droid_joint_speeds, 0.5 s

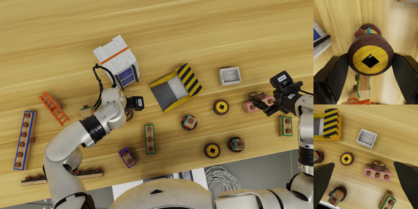R joints 9 -68 -26 -9 28 63 54, 249 -335 195, 54 20 -82, 34 -94 0, 80. L joints -59 27 -75 10 4 59 -67, 287 71 81, 0 0 -100, -100 4 0, 51. Camera 126 -11 894, 19 -4 -98, -18 -98 0

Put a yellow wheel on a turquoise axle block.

[0.00, 0.00, 0.00, 0.00, 0.00, 0.00, 0.00, 0.00, 0.03, -0.02, 0.00, 0.04, 0.01, -0.03, 0.03, 0.87]
